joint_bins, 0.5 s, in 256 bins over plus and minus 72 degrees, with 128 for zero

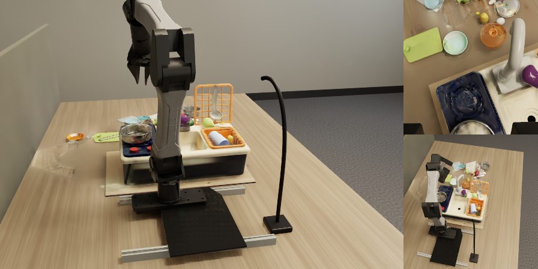R joints 12 76 95 -78 11 30, 258 42 299, 52 -9 -85, -34 -94 -11, 23. Camera -903 115 597, 90 -20 -38, -22 -98 1

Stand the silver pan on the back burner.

143 118 98 116 119 191 82
